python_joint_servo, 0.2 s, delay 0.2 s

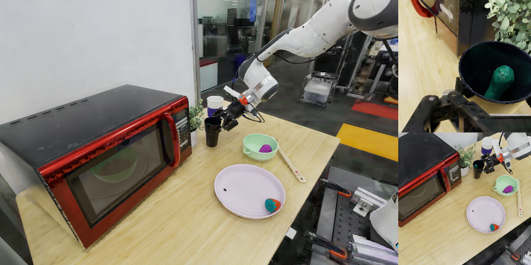R joints -39 39 20 -106 68 128 42, 667 -69 105, 45 74 -50, 86 -51 2, 72. Camera 273 581 554, 50 -69 -53, -81 -58 0
arm.servo_j([-0.677, 0.685, 0.341, -1.850, 1.183, 2.233, 0.726])
arm.gripper.move(0.072)

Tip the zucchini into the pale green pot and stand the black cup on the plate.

arm.servo_j([-0.716, 0.382, 0.286, -2.017, 1.032, 2.145, 0.882])
arm.gripper.move(0.032)
